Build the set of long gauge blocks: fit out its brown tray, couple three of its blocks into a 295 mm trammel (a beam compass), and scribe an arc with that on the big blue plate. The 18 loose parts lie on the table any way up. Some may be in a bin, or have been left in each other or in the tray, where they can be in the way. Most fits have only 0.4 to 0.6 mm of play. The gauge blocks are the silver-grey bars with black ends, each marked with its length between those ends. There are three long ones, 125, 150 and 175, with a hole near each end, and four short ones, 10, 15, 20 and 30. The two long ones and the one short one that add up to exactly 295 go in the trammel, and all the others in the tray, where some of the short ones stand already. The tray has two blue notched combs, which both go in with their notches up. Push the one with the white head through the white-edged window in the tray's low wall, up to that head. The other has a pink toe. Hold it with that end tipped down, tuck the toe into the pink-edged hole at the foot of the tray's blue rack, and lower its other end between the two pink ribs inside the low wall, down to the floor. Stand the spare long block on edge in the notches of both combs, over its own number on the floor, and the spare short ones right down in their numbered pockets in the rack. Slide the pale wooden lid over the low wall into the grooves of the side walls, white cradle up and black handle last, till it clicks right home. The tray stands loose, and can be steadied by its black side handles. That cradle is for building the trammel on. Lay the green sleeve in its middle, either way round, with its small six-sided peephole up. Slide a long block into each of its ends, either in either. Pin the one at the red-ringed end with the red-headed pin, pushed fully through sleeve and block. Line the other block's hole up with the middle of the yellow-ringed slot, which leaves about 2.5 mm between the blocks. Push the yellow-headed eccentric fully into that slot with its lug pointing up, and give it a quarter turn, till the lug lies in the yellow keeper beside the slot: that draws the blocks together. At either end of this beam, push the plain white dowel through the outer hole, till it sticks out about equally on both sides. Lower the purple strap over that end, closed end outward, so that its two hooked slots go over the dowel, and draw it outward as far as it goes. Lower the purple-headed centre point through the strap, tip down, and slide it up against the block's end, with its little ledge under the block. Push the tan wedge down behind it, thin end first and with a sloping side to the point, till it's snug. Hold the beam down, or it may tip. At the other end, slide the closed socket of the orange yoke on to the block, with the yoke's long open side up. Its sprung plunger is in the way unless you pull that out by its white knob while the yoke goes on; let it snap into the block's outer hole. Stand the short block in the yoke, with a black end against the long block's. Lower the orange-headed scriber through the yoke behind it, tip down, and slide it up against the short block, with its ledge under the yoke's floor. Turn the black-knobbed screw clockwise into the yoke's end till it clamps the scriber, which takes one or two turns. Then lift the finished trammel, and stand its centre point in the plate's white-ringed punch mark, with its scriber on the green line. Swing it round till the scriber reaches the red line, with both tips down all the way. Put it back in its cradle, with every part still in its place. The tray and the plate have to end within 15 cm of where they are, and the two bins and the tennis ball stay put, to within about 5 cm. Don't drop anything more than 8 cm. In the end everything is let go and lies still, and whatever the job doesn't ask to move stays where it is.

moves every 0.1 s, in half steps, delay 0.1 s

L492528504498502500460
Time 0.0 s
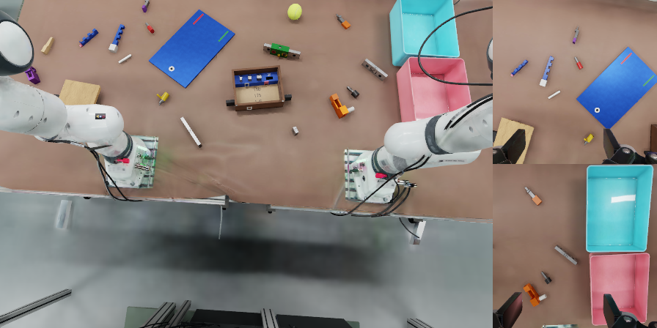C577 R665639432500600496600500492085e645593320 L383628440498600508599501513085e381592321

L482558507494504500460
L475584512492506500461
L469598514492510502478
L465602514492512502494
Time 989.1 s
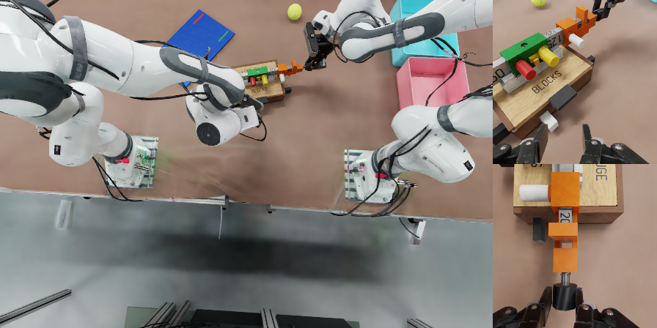C577 R572732406478597496482499598027e661603340 L512726353536574556584500446040e407596317

R492498496
R492498496
R492498496
R492498496498498502520
R492498496498498502520
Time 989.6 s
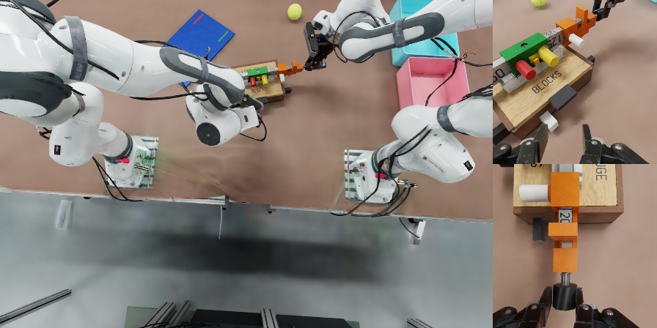C577 R572732406478598496482500598027e661603340 L512726353536574556584500446040e407596317

R492498496498498502520
R498500498500498500512
R510502503
R518504505
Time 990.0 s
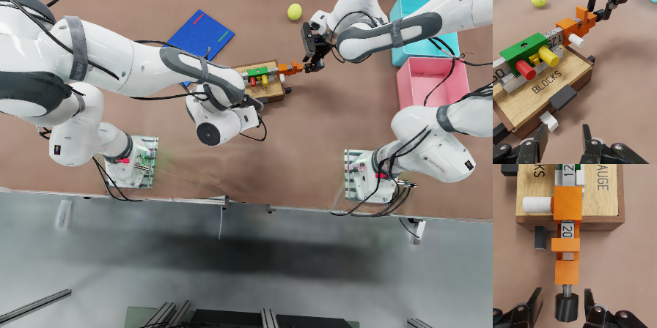C577 R569731405477597496481500598047e660603340 L512726353536574556584500446040e407596317

R518504505
R518504505
R512504501
R508504498
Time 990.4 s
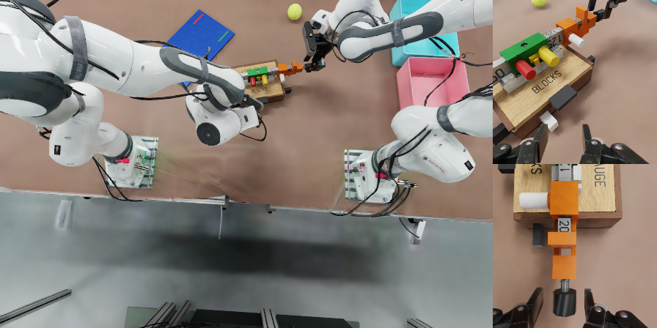C577 R570731406477597496482500598047e660603340 L512726353536574556584500446040e407596317

R504504496
R502504494
R502504496
R500502496
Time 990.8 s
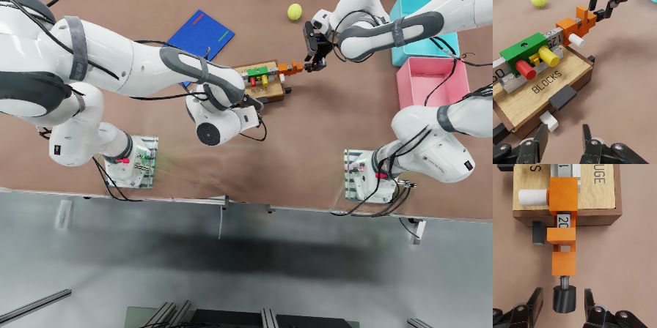C577 R571732406478597496482500598047e660603340 L512726353536574556584500446040e407596317

hold
hold
hold
hold
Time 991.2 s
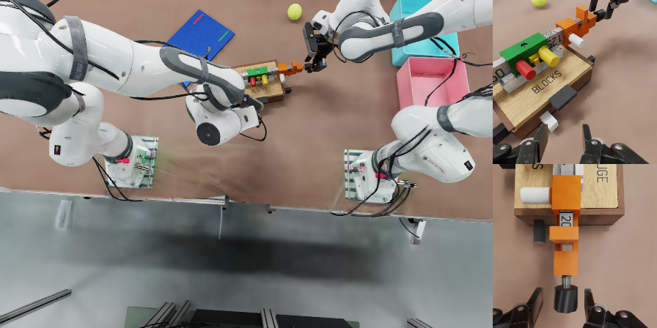C577 R571732405478598496481500598047e660603340 L512726353536574556584500446040e407596317

hold
R504470502 L501496520495510512512
R510440501 L504490540489518523512
R512440501 L504490542489516521510
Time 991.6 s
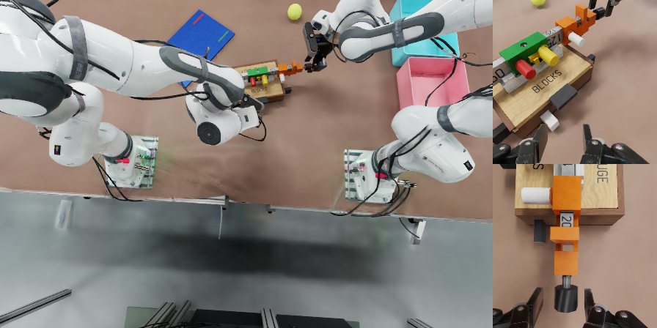C577 R571731405478598496481500598047e661603339 L512726353535576555583503444046e406596318

R512440503495504516500 L512482559487520523500
R508450502490508531500 L514480565487524525500
R504460496483510545500 L518480565486530527500
R497472488482508541500 L519484555489524519500
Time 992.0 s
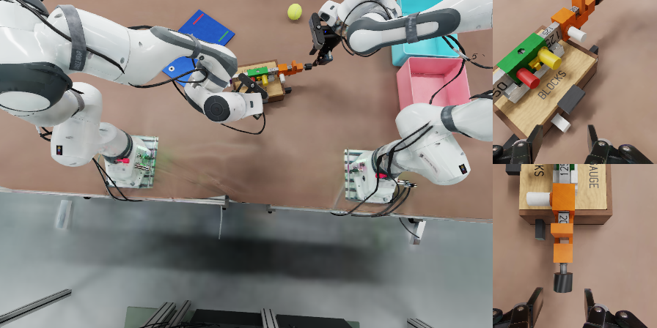C577 R574723407475597498482498598047e668603335 L512725360528585546576510435051e405596320

R491474487481508547500 L520484561487524521500
R483478485481510551500 L520488561485526523500
R483484487479510555500 L522488567484532527500
R485490489478512559500 L525488579482536529500
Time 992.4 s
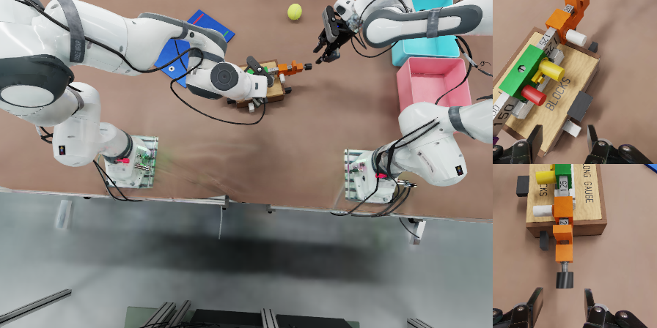C577 R576720408457590493486501599047e683611335 L512722368523591534565512425051e405596322

R487492489476512562500 L527490583482536531500
R485490489476512564500 L531496584482536529500
R485486491476510566500 L535500582480536529500
R483484491476510566500 L539504582478536527500
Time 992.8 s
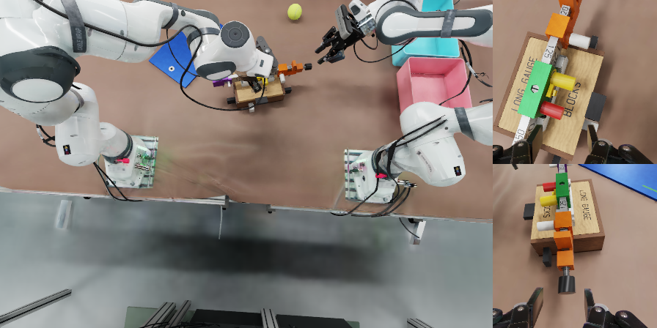C577 R578720408436576487489507599047e698625336 L512717379515597521547511412051e407597325

R486482493474510564500e586644495 L539506584478536527500
R486482493474510564500 L539506586475536526500
R490480495472508562500 L539506586473536524500
R492486498472506560500 L536510566481524517500
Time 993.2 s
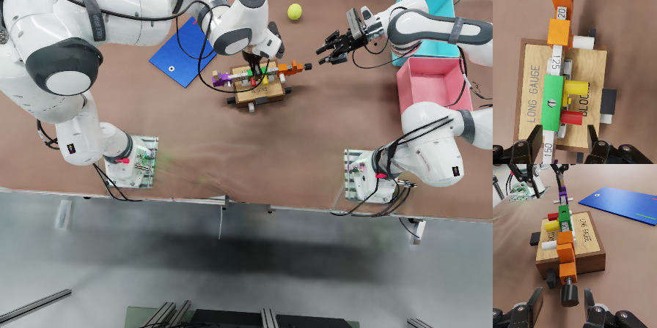C577 R578720407417554484490514599047e710644335 L513715389504600506527505404051e415601330

R494492502472504560500 L533516546489512511500
R496512504472504560500 L529522524496504506500
R494526504472504560500 L523522509
R492522504477504547500 L516518507
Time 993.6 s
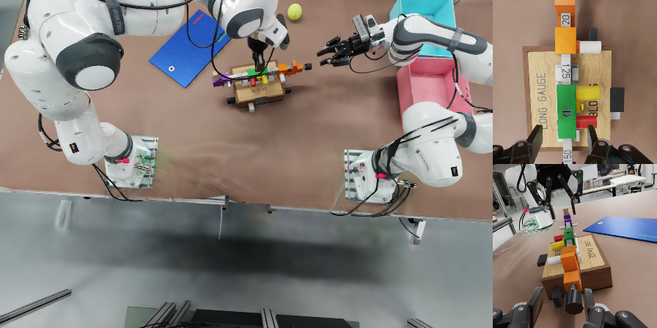C577 R579722407407530481487522597047e716663333 L516714395500600501519501402051e421605335

R490520507480504539500e497572512 L513514511
R490514507484502531500e491538519 L509512513
R496518504487500521500 L507510514
R498524502489498513500 L505508510
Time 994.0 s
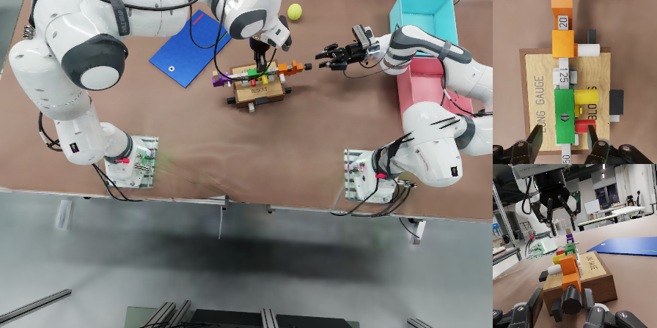C577 R579726407402509481484526595047e717678332 L517716396499600500518500402051e423606336

R494522502489498511500 L502504504
R490520503489498511500e486486535
R490520503489500513500e484484537 L498496496
R490522503491500513500 L498496496
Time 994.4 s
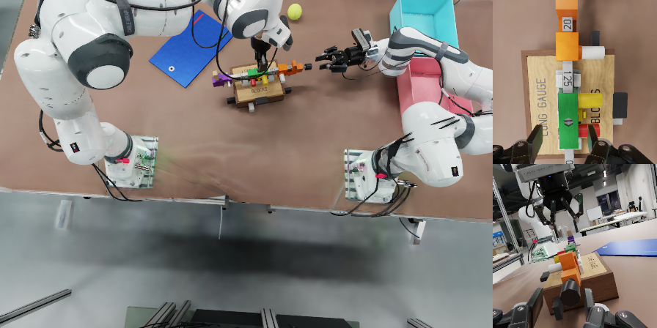C577 R580728407402503481482527595047e717680333 L518717397498600500519500402051e424608337

R494526500490498509500 L496496498
R494518500492498504500e488476531 L496496498
R494510500492498502500e490474527 L496496498
R494504500492500500500 L496496498
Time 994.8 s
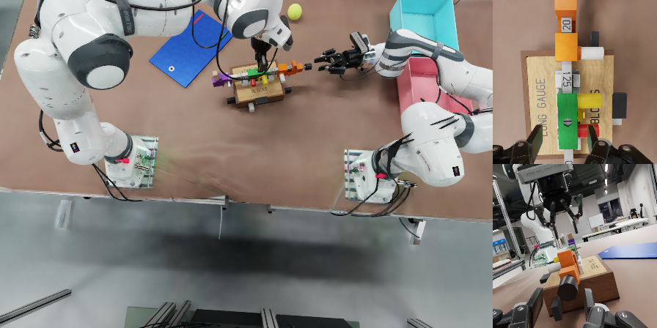C577 R579731407402498481481528594047e715681335 L518717397499600500519500402051e424608337

R494506498494498498500 L496496498
R496506498494498498500 L496496498
R498506498494498498500 L496496498
R498508496494498496500 L496496498
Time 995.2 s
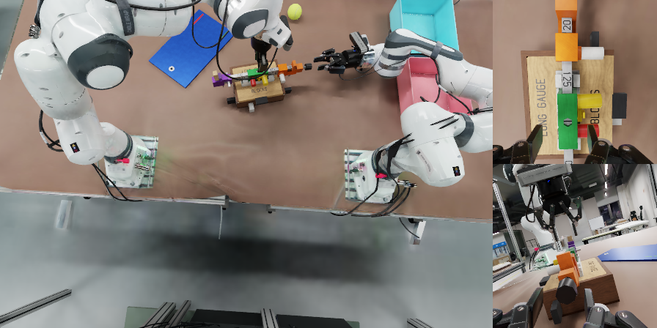C577 R579730408402497481481528594047e715680336 L518717397499600500519500402051e424608337

R500508496 L496498498
R502506496 L496500498
R504504496 L496502498
R504500498 L496504498
